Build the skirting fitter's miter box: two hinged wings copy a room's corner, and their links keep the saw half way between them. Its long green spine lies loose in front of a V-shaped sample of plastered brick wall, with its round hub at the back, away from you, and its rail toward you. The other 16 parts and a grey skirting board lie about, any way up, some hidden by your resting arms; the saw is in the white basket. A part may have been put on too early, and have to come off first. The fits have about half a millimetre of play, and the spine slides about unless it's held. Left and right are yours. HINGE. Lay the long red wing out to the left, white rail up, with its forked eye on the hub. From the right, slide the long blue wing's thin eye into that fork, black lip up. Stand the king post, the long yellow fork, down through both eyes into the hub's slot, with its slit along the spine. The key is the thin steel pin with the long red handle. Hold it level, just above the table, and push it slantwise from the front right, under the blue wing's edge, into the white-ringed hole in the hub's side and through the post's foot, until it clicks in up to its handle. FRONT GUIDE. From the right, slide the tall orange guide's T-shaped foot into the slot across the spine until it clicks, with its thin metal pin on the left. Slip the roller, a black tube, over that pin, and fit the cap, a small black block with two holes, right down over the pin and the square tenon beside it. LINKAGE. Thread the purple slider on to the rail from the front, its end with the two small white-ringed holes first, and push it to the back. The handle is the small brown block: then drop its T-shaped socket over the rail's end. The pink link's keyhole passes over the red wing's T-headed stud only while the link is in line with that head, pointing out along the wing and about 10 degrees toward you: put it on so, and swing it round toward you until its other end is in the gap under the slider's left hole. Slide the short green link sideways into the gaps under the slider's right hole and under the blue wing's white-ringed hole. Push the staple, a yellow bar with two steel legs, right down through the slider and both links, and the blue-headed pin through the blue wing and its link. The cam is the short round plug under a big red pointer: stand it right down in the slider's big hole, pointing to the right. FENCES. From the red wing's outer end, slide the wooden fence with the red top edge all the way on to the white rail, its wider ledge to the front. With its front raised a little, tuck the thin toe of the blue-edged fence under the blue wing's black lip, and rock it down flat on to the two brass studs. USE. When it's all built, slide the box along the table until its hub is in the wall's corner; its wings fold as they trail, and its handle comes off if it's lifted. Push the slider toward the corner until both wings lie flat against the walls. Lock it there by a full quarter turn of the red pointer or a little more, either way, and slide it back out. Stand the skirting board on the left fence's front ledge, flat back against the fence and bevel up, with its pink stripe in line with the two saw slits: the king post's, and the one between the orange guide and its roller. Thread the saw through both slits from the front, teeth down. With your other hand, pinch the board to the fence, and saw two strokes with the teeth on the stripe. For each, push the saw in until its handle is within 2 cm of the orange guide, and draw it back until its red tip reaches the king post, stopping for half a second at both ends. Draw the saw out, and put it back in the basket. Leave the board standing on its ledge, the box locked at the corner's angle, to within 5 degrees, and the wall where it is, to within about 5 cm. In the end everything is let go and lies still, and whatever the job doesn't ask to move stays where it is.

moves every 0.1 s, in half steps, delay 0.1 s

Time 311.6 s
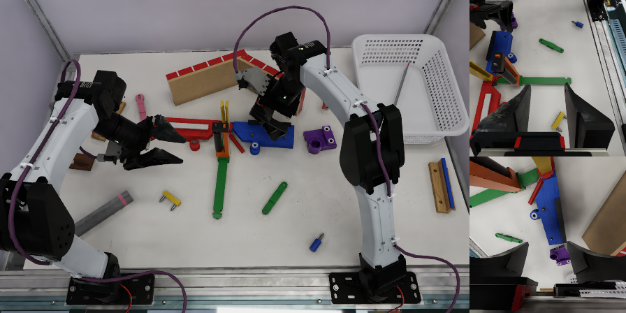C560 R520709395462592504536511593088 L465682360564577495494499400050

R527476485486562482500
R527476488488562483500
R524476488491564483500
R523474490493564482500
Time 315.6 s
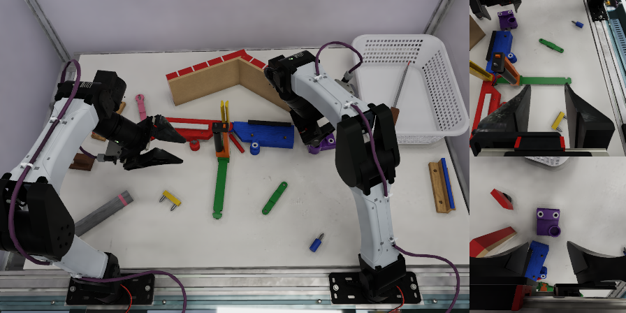C560 R546713395554583514525500403088 L465682360564577495494499400050

R524534498503512477500
R521528499500508480500
R518524499499504482500
R517520498498502483500
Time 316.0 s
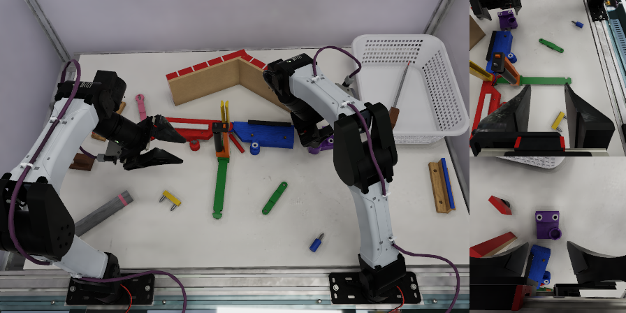C560 R547715395556582512519502402088 L465682360564577495494499400050

R517518498498500483500
R517518498498500483500
R515518497497500485500
R514512495497500488500
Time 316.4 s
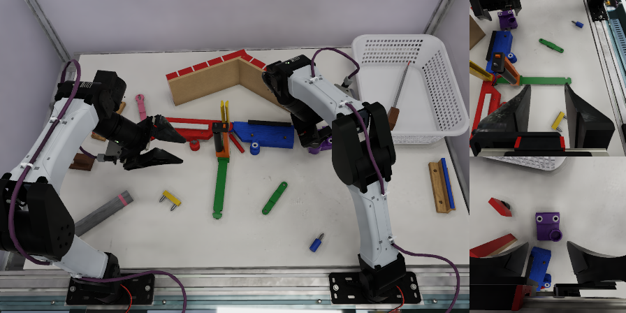C560 R548717395559580512518502402088 L465682360564577495494499400050

R509504495498500493500
R506498495
R502496497
R500496497
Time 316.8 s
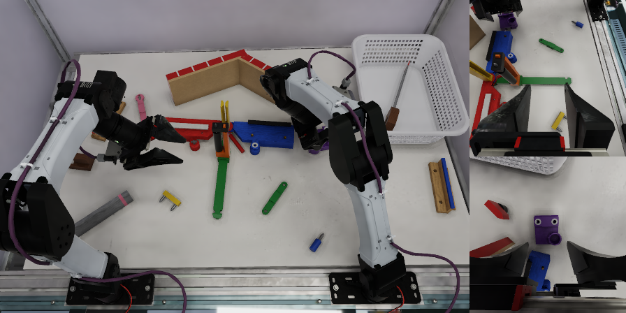C560 R549718395563577512519500402088 L465682360564577495494499400050

R498496499
R498496499
R497496500
R497496500
R499496502
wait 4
R498512506503498502500
R498524509
R496532512505498504500
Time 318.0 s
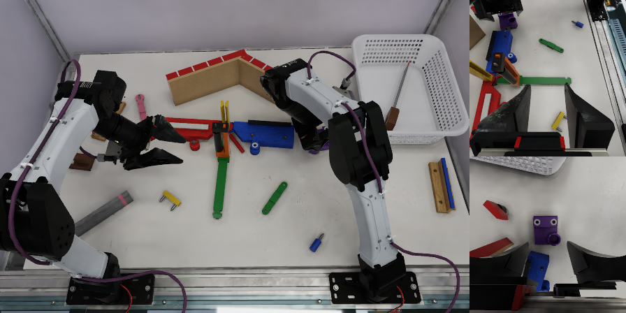C560 R549719394563577511519499402088 L465682360564577495494499400050

R496530515508498503500
R496530515508498503500
R500528513
R499518514
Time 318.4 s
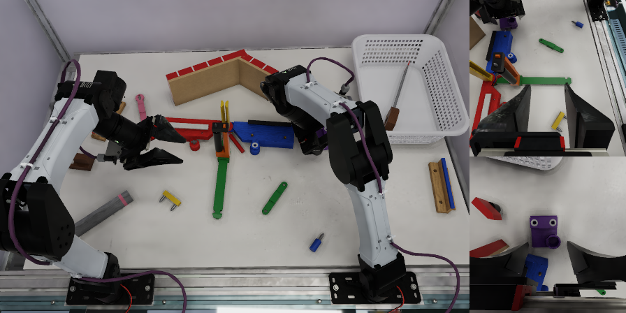C560 R550723394563577511519498402088 L465682360564577495494499400050

R499516514505500504500
R500516513
R503516510
R502518507502500501500
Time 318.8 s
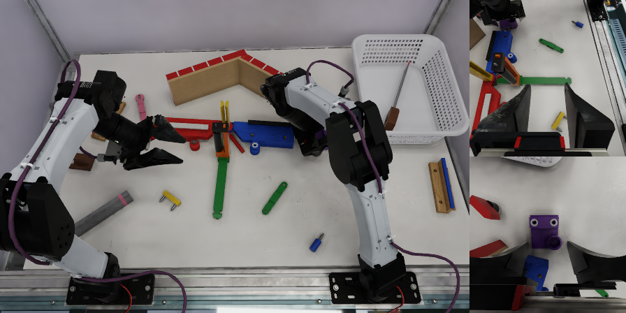C560 R550725394563577512519499402088 L465682360564577495494499400050

R502518507
R501514508
R501514508
R501512508
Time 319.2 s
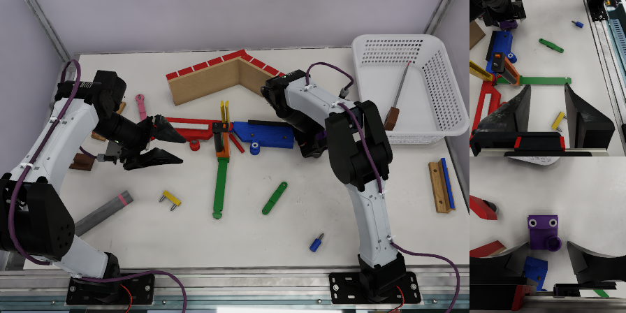C560 R550726394563577512519499402088 L465682360564577495494499400050

R501510508
R501508508
R501506506
R502504504
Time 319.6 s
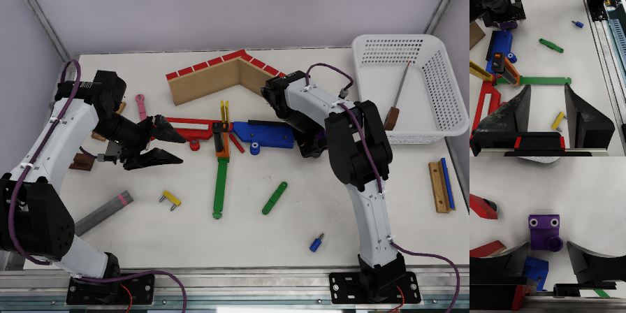C560 R550727394562577513520500402088 L465682360564577495494499400050

R503504502
R503504500
R503504500
R501504498
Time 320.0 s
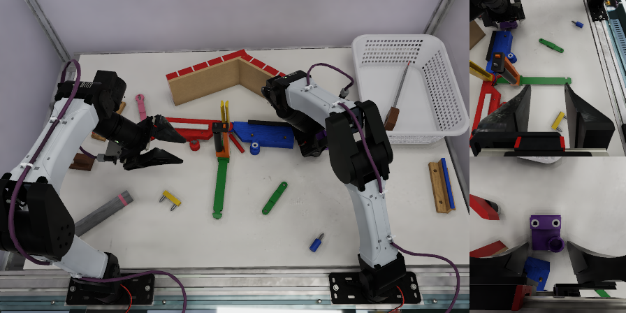C560 R550727395562577513519501402088 L465682360564577495494499400050

R500504497
R500504497
R500504497
R501504498
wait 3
R500500500498500499460
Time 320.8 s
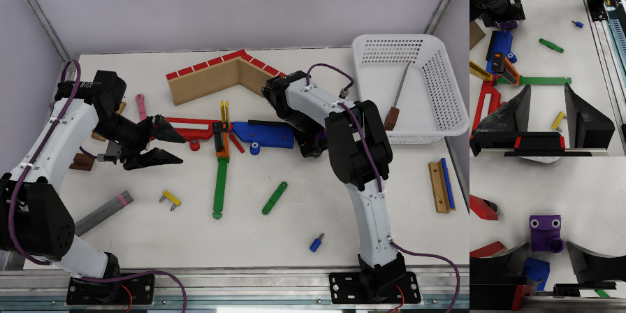C560 R550727395562577513519500402088 L465682360564577495494499400050

R500500500498500499460
R500500500498500499460
R500498500498500499460
R498498499498500499460
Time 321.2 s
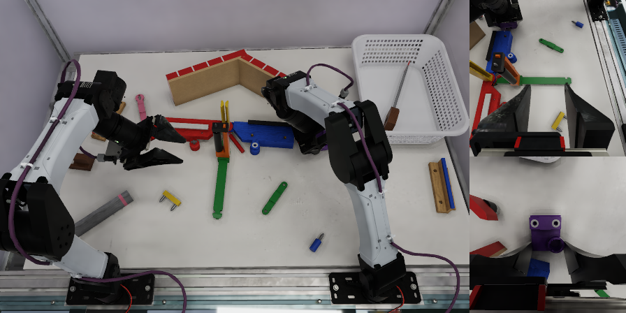C560 R550727395562577513519500402069 L465682360564577495494499400050

R498498499498500499460
hold
hold
hold
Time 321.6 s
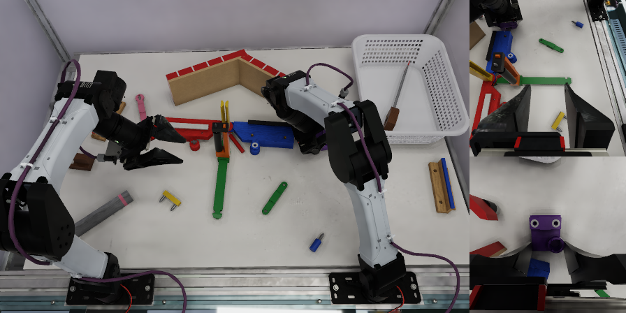C560 R550727395562577512519500402069 L465682360564577495494499400050

hold
hold
L504478508512508494500
L508454516526516490500
L510430523538522487500
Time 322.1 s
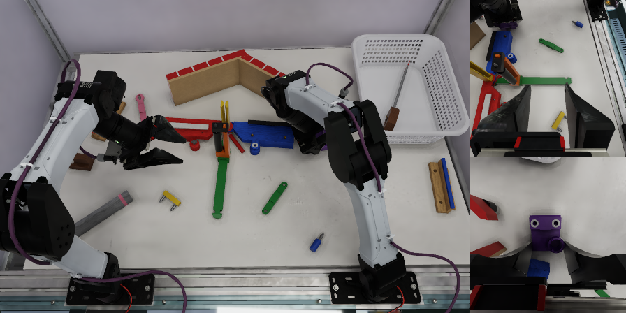C560 R550727395563577512519500402069 L465682360564577496492501400050

L515414527545528481500
L517414521546530480500
L515416517545532481500
L513420513546532483500
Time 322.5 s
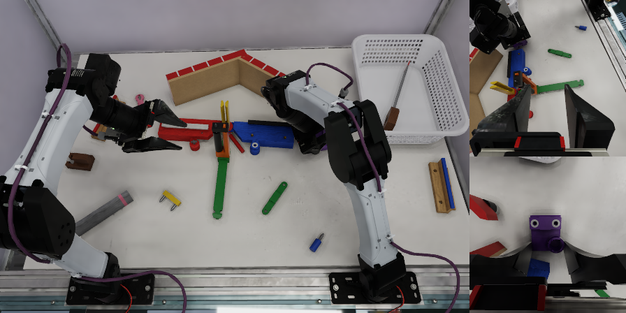C560 R550727395563577512519500402069 L467670364568573504481522404050

L513420513548532484500
L513430510549532485500
L511436509549532485500
L510446510550534488500
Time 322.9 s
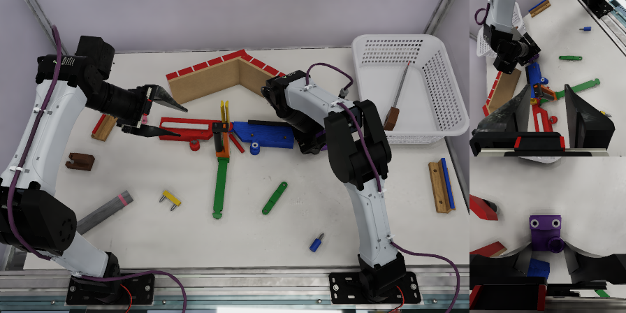C560 R550727395563577512519500402069 L468660365573568510470544415050

L510450513553534488500
R500484500 L511456516553536490500
R500468500 L512460514553536490500
R484446498504492501490 L511462519557536491500
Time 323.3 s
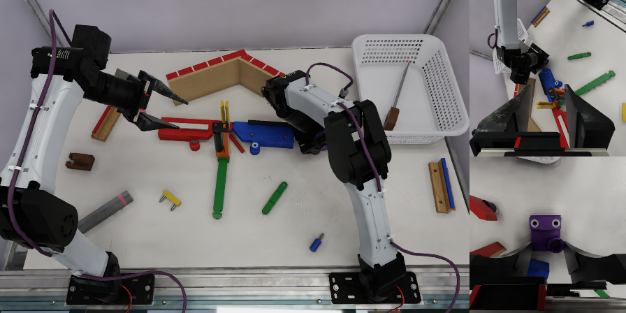C560 R550727394563577511519498402069 L469654367576563513461562432050

R464428497510486503490 L512466517557536491500
R446416491514480505490 L513470520555532492500
R430398489519476507490 L513472523555530492500
R428386492525474510490 L513474523551528494500
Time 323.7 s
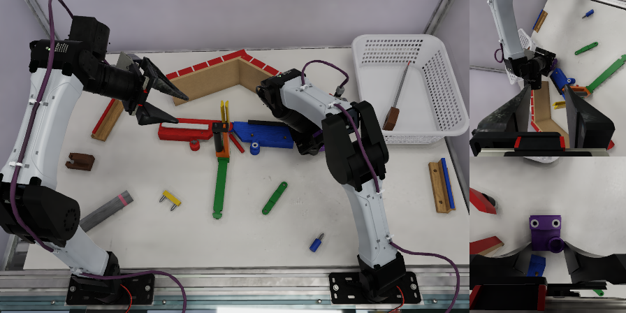C560 R547724392563576512523496403069 L469652368579559515453574452050

R429386488524472511490 L513476523549528492500
R429394483524472511490 L513476525549528492500
R423404481523470513490 L513478525548526494500
R422416470518468509490 L513478525548526494500
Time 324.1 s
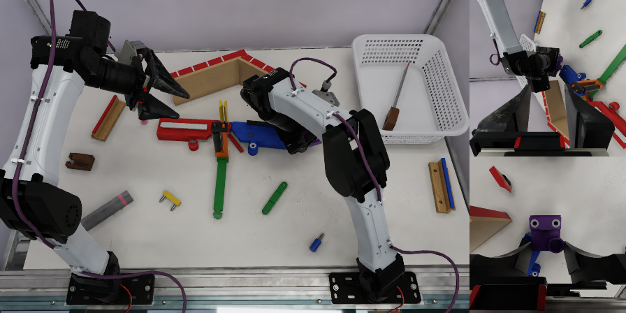C560 R536713388559577524536502407069 L470651370581556516449581470050

R422424467517466508490 L513478525551526494500
R424428464515466507490 L513478525551526494500
R424434461515464507490 L515480527551526494500
R425436457514464508490 L515480529551526494500
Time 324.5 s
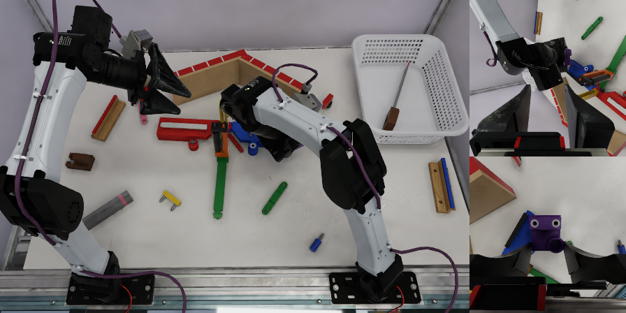C560 R524709382553577534550504414069 L471650372582554517447584489050

R427438457514464508490 L515480529551526494500
R430444451512464507490 L514482531551526494500
R432450447511464506490 L514482531551526494500
R435454447511464506490 L516482532551526494500
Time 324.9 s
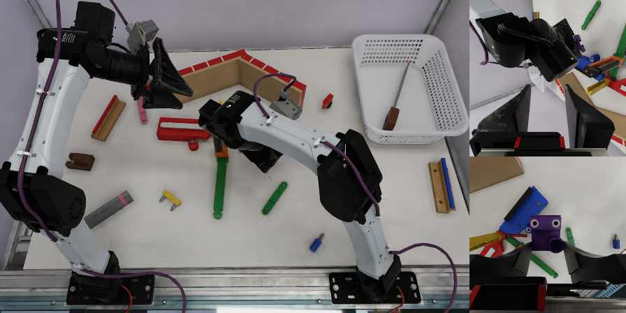C560 R512706373546578543565504424069 L472650375584552517447584508050

R438458442509464505490 L516482532551526494500
R441460439509462505490 L516482532552526495500
R444464439509464505490 L517482531551524494500
R446468436508464506490 L517484533552524495500
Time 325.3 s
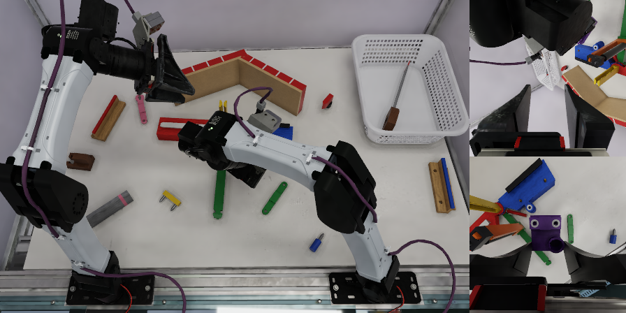C560 R502705363538578550577503437069 L473651377585549517448581526050

R447474434508464506490 L519484535553526493500
R452476435506464505490 L517486536552526495500
R450482434507464508490 L518488539551526494500
R447486434508464509490 L518488539552524495500
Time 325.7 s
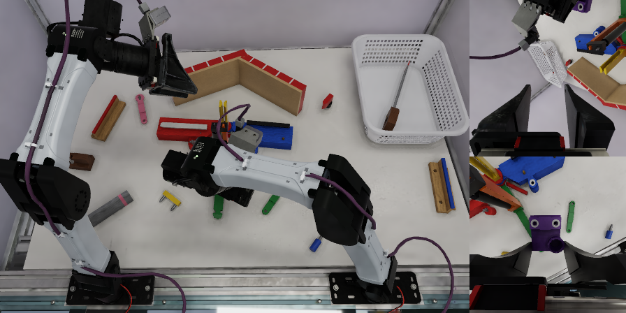C560 R495705351532578555587499451069 L474652380587547517451575544050

R449490432507464511490 L517488536552524495500
R449498432509464512490 L519488537552526495500
R450506434507466513490 L521490539552526495500
R452510438506468515490 L519492540551526494500
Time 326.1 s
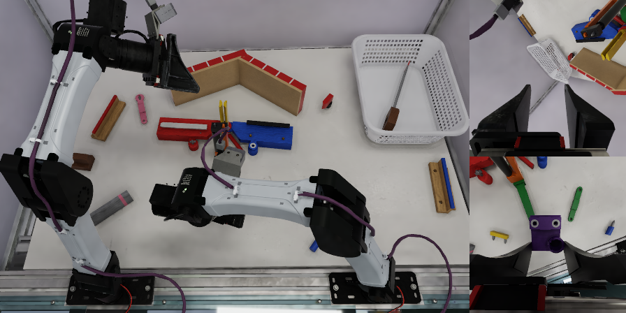C560 R490709339524577558594495468069 L475653384588545517455565561050

R454518442506470515490 L521496542552526495500
R457528444505472516490 L523496543555526494500
R461530452505474516490 L521494542552526495500
R464534452505474516490 L525502547556528496500
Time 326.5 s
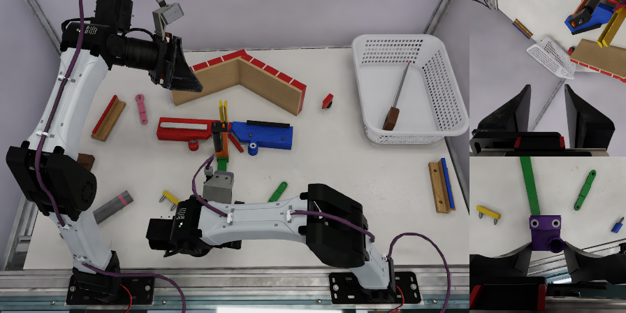C560 R487716328518577561598492481069 L477656388589544516461553575050

R463536453504474518490 L527512554558530497500
R466536479504482518490 L531530562562534498500
R469536504505488519490 L534544564564536499500
R468518518505494519490 L528528552552530498500
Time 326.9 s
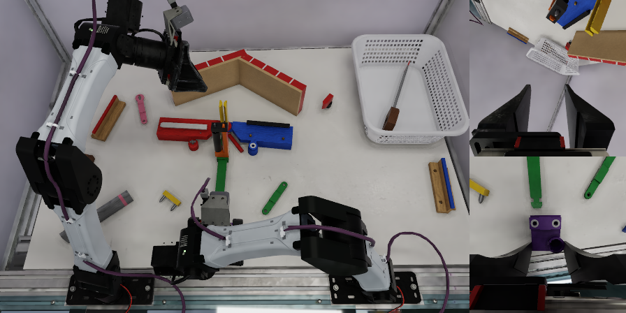C560 R486724322512577562599491491069 L479661393589543514468539586050

R471506518504496518490 L526534548547528498500
R473494515505496516490 L525542542541526499500
R477494513505496514490 L527554546541526499500
R483492509506498512490 L527566541536526500500
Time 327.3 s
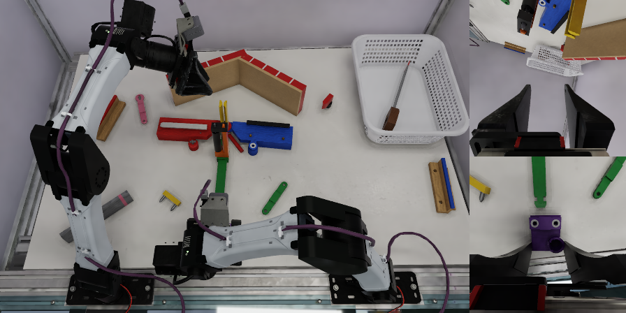C560 R484727322508578562600495493069 L482671400589544510480521596050

R483492509504498511490 L524578534527524501500
R485492506504498511490 L521588529522522502500
R486492505503498510490 L517568523517518501500
R490492503501500508490 L517570518516518499500
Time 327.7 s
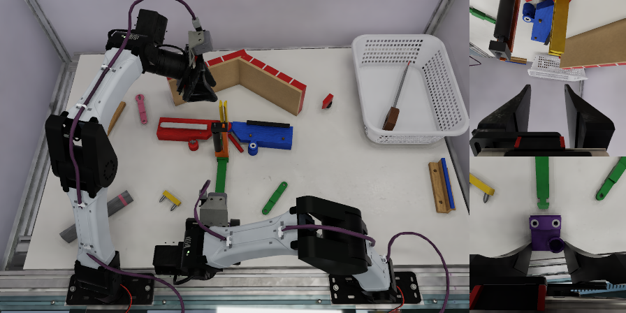C560 R483727323506577564600497495069 L484683404589546505489512599050

R493490502499500507490 L515572517517518501500
R494490501 L516582515516518502500
R499490502 L516566512512514501500
R498492499 L513562510512514501500
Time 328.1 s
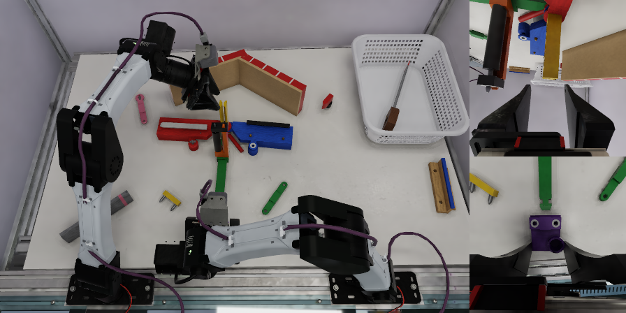C560 R482727324504577564600499495069 L485692405588548501495508600050

R501494498 L510552510513512500500
L508550509513512500500
L508552509510510500500
L508540509507508501500
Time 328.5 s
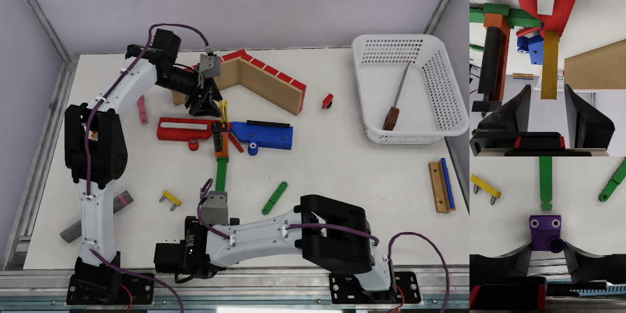C560 R482726324503577564600501495069 L486699405587549497500506600050

L508534506507506501500
L508530506507506501500
L506528505507506501500
L506532505506506499500
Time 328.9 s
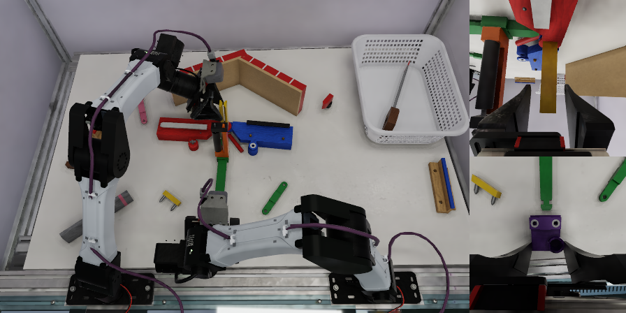C560 R482726324503577564600501495069 L486704405587550495503504600050

L506534505506506499500
L505536504504506501500
L505530504504504501500
L505524504
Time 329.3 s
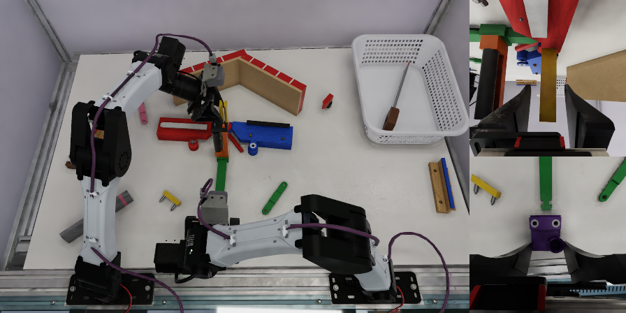C560 R482726324503577564600500495069 L487707405586550494505503600050

L505518504
L504514505
L505512506
L505512504
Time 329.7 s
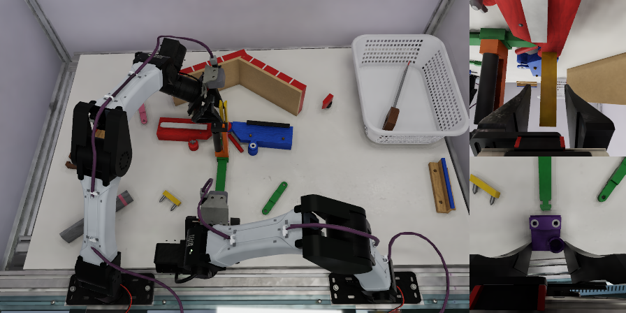C560 R482726324503577564600500495069 L487708405586551494505503600050

L505512504
L504510501
L503506502
hold
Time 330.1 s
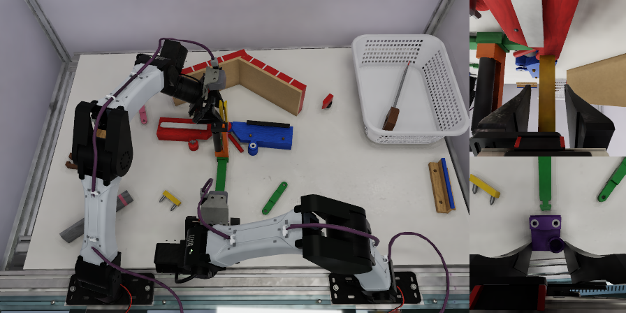C560 R482726324503577564600500495069 L487710405586551494506502600050

hold
hold
hold
L505512504501498498500
L508524509502498497500
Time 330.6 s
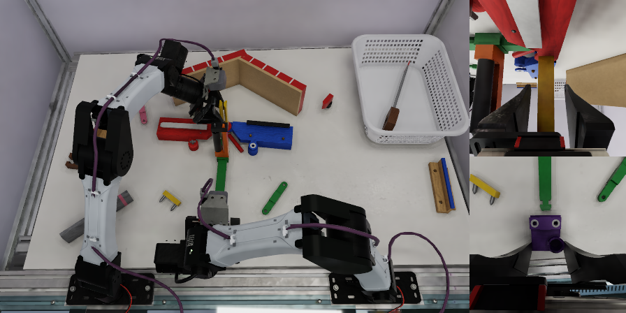C560 R482726324503577564600500495069 L487710406586551494506501600050

L508524509
L511520509
L509516505
L510516500
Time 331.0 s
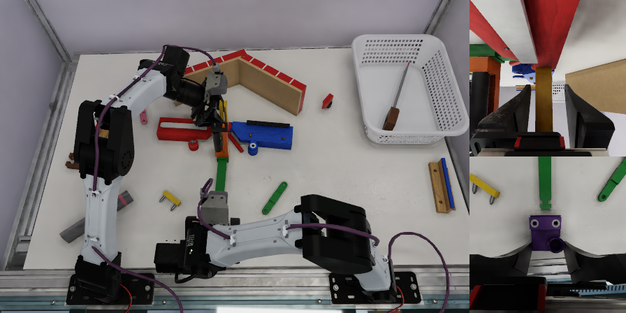C560 R482726324503577564600500495069 L488714406586550495506499600050

L507512501
L507510501
L506510499494496501500
L504512498494496501500
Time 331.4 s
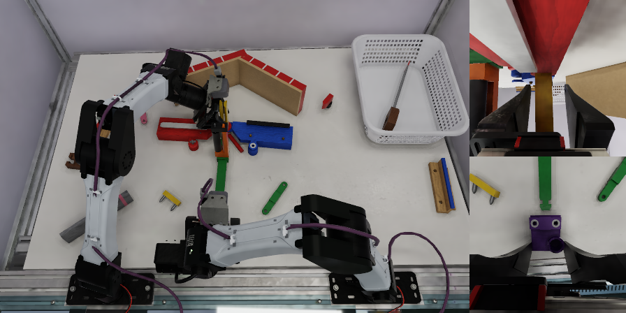C560 R482726323503577564600500495069 L489716406587550495507498600050

L505512496494498501500
L504512495494498501500
L502510497494498501500
L501506498494498501500
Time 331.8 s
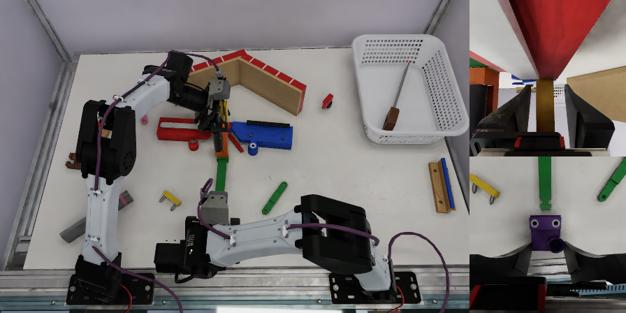C560 R482726323503577564600500495069 L490718406586550495507499600050

L500502500494496501500
hold
hold
L500498500497498500460
